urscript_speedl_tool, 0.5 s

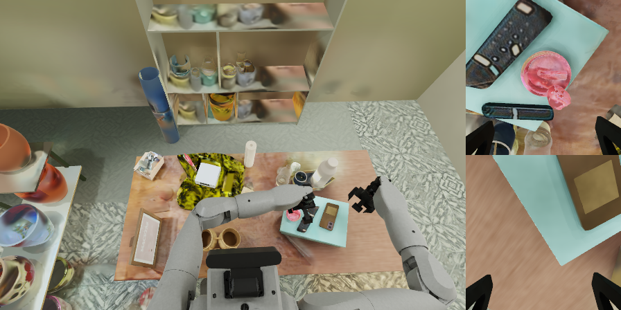R 671 1230 403, -9 98 -15, -66 5 75, 88. L 349 1212 383, 6 100 0, -98 6 -20, 90. Camera 1452, 1 87 50, 100 -1 0

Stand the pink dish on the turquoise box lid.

halt
